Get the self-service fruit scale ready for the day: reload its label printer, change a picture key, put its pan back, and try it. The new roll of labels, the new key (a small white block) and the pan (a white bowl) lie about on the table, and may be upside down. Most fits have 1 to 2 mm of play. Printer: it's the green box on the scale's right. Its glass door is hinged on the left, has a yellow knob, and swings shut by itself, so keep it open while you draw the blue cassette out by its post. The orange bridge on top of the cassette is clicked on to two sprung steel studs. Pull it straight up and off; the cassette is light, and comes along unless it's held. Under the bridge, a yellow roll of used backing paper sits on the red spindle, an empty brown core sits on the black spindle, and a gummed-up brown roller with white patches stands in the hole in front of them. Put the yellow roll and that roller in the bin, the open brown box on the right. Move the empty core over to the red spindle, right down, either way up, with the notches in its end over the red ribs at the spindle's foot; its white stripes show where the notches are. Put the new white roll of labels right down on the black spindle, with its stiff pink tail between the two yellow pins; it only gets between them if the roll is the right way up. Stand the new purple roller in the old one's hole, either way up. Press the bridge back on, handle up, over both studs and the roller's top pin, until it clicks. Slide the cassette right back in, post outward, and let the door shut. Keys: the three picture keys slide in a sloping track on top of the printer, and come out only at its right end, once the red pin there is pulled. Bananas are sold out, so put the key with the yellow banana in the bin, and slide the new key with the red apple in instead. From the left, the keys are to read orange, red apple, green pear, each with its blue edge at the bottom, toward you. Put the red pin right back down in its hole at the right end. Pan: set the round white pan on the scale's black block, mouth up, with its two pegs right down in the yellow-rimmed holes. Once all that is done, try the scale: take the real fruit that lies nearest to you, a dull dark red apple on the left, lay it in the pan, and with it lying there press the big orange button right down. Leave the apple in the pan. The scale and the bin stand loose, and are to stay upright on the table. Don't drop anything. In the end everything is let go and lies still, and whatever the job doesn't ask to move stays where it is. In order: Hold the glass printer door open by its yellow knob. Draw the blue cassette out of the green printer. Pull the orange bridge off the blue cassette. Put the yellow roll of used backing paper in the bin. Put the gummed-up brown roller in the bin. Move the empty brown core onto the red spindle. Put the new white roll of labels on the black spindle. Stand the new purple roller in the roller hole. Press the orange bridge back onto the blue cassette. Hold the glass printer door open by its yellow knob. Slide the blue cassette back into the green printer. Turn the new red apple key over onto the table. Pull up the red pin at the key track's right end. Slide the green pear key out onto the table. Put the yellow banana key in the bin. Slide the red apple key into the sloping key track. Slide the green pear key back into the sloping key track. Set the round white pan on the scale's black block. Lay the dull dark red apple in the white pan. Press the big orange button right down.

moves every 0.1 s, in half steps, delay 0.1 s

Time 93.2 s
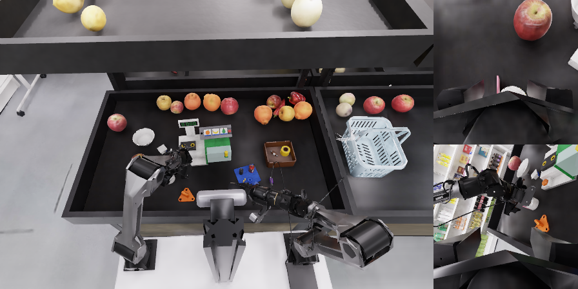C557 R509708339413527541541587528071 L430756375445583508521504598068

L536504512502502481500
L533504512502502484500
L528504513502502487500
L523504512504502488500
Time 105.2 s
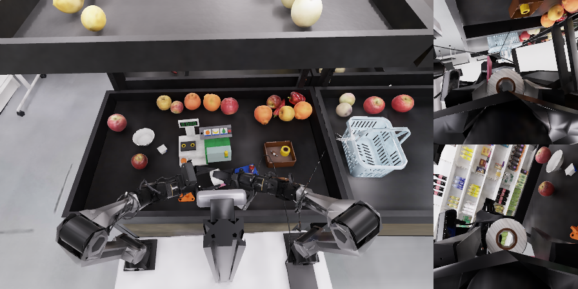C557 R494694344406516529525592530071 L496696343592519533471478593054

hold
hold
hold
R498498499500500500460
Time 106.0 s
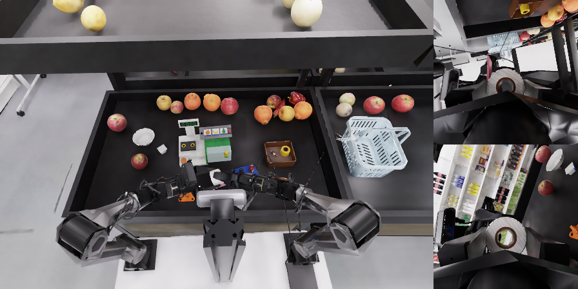C557 R494695344405517528525592531054 L496696343592519533471478593054

R500498500500500500460
hold
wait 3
L500500500500500500515
L500500500500500500515
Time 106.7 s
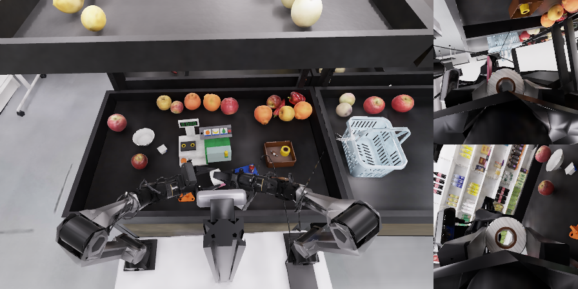C557 R494694344405517528525592531054 L496696343592519533471478593055

L500502500500500500513
hold
hold
hold
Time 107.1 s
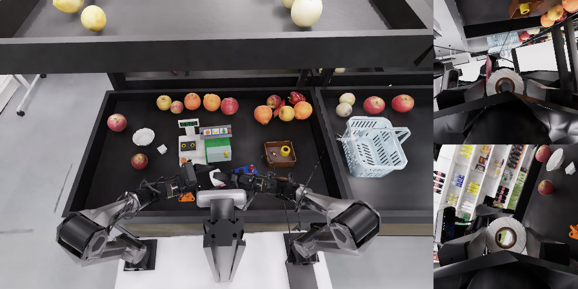C557 R494695343405517528526591531054 L496696343592519533471478593068

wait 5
L471496488
L444492478
L445492476
L444498478499494504500
L438504486499486504500
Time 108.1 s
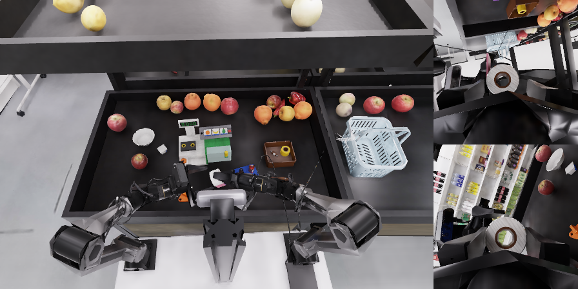C557 R494695343405517528526591531054 L488694341592518535470477593068

R511518516498512489490 L440516503500472507500
R522536531494522478490 L451528518498462509500
R529550544491530468490 L458538533498454513495
R533554550490532467490 L454542545496450515495
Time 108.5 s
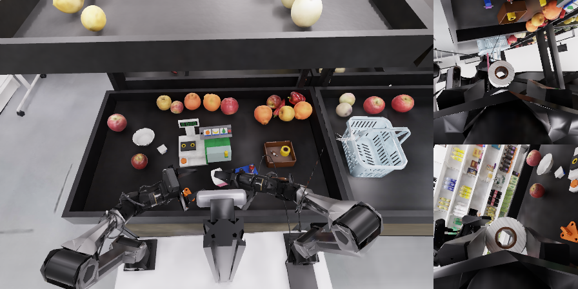C557 R497699347410527536537589526054 L480696341585520549456475586066

R534552551490532467490 L450544550493450520495
R534550551491532466490 L447546548489452524500
R533550550489532464490 L449546544482456527500
R533552550488530463490 L450546540478462526500
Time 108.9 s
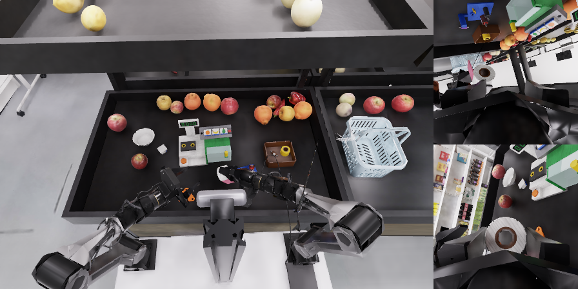C557 R502706354423542547554583514054 L473701348569529566439473575062

R534556551486530462490 L455538536475466524495
R537560550487530460490 L462532534474470521495
R538562549490530457490 L466532532470474520495
R540560547490528457490 L467534530467474520500
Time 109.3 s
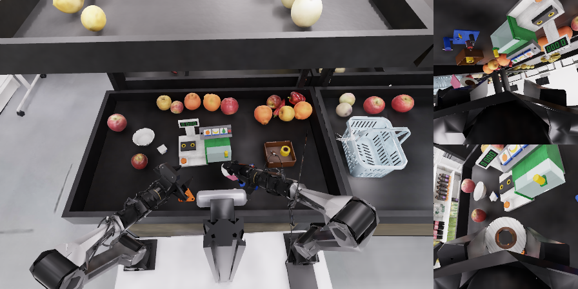C557 R507715362443560556570571495054 L465708354548548573426477563056

R541558546490530457490 L467534528466474519500
R544556545491530456490 L467534528464474518500
R545554546492530454490 L465534526465472516500
R548552546493530452490 L462532527465472516500
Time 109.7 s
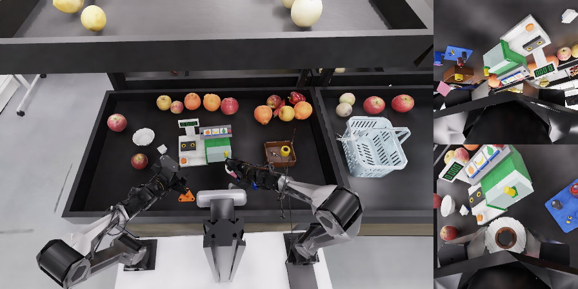C557 R511723369465573558579556477054 L460713358533565568418484555055

R550548547493530452490 L460530527465472516495
R552546547494530451490 L459530524462474517495
R555544546497532450490 L459530522459474512500
R558540543497532450490 L458528519458476509500
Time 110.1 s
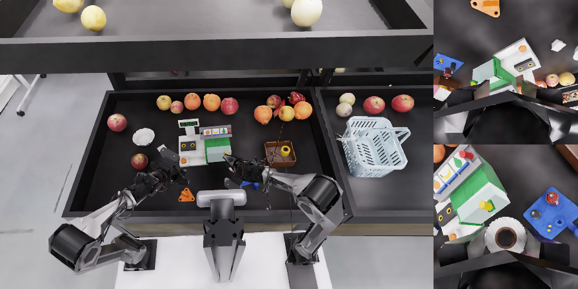C557 R515732376489582557583539459054 L456717363520579557410492543050

R562536544498532449490 L458528516456478505500
R564532545500532447490 L459526514456478502500
R558534533501524456490 L469518504469488504500
R552532521502514464490 L476510495482496507500
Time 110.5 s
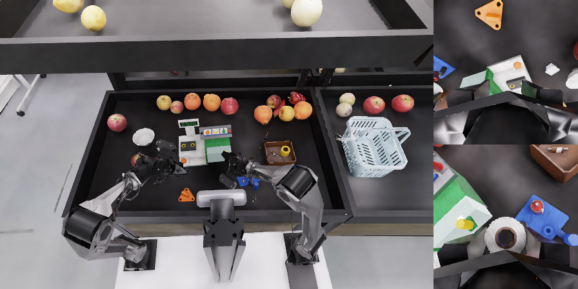C557 R518741381512584552579523444054 L452721367517589542405504530050

R546524515504506471490 L481506488491502508500
R542508514508502473490 L481504488494504508500
R539500514509498474490 L483502490496504509500
R536494515510496477490 L483502490494504511500
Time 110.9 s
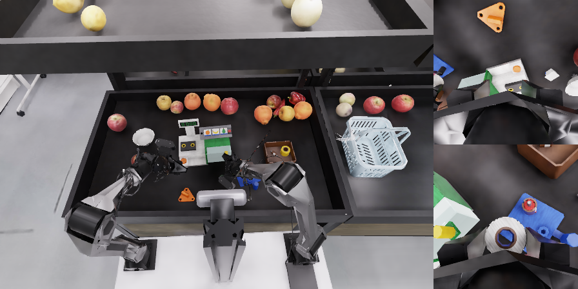C557 R519748381517585549577520439054 L452721367517590540405505529050

R535494514510496477490 L486502492496504509500
R535496514510494477490 L489500494498502506500
R536496512508494476490 L492500497
R537496510508494476490 L496498499
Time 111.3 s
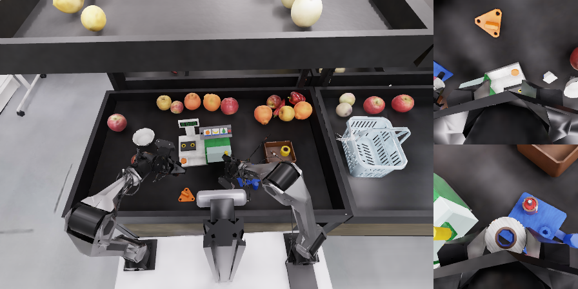C557 R519750382517585550577520439054 L450722366514591538405502531050

R538496509508494476490
R538490509508494476490
R537484510508494476490
R537484510507494478490
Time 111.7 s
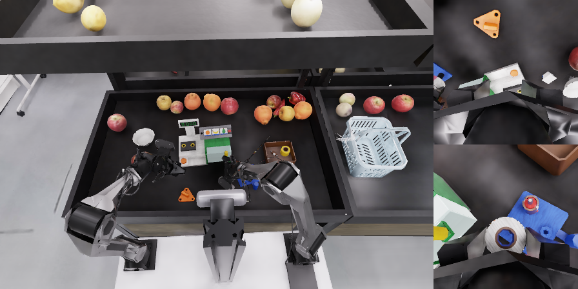C557 R519752382518584550577520439054 L450722366514592538405502531050

R538484509507494478490
R538484509507494478490
R537484508507494478490
R534484508506496479490
R528484509506498482490
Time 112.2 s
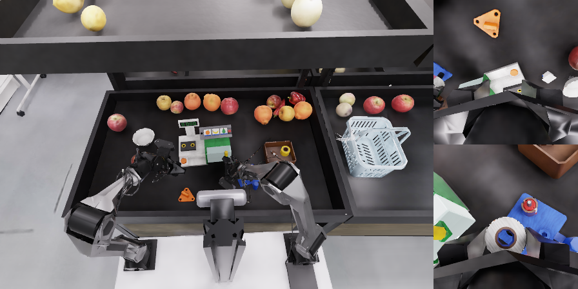C557 R521752382520583552579518441054 L450721366514591538405502531050

R521486506504500488490
R512490504503500492490
R506494502
R503496502
